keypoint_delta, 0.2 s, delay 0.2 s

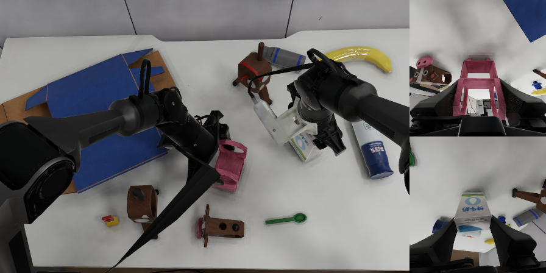R 184 751 334, 15 98 9, -47 -1 88, 61. L -5 780 274, 48 86 -16, 31 1 95, 74. Camera 851, -5 92 40, 100 5 0

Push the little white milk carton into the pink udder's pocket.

R500473500480499533520500461 L500500500488500461513500539
